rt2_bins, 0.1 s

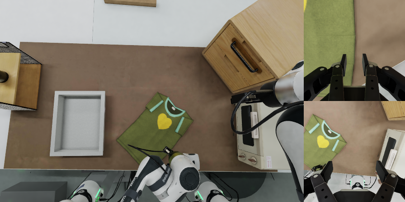R 548 -330 383, -2 4 -100, 7 -100 -4, 88. L 287 -117 68, 0 0 -100, -64 -77 0, 33. Camera 478 23 897, 12 -3 -99, 1 -100 3

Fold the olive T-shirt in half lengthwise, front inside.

0 128 128 128 128 128 128 0 128 128 128 128 128 128 161
